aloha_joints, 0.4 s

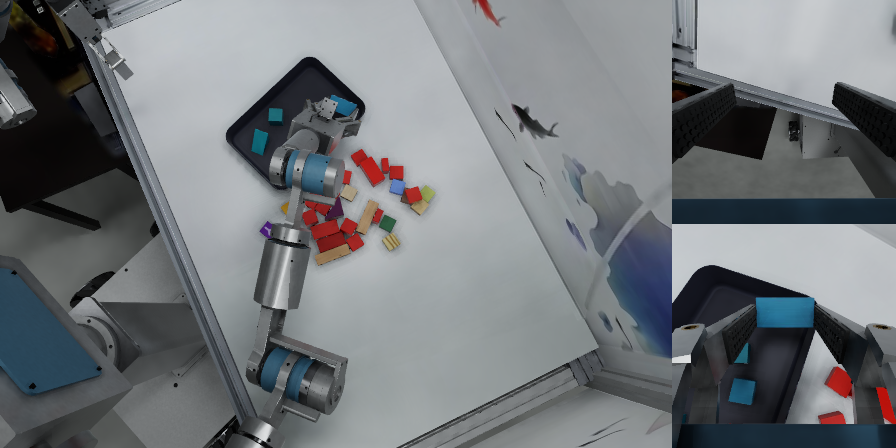R joints 153 -105 -121 -42 13 64 12, 682 23 73, 60 22 -77, 36 -93 1, 57. L joints -123 -80 110 -116 -33 141 -36, 412 390 159, -1 -1 -100, -5 -100 1, 92. Camera 379 -265 1096, 11 12 -99, 70 -71 0
[-2.141, -1.389, 1.922, -2.033, -0.577, 2.458, -0.632, 0.99, 2.666, -1.828, -2.113, -0.735, 0.233, 1.118, 0.212, 0.61]

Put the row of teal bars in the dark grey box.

[-2.149, -1.390, 1.922, -2.026, -0.578, 2.458, -0.632, 0.99, 2.662, -1.876, -2.212, -0.692, 0.269, 0.970, 0.237, 0.17]
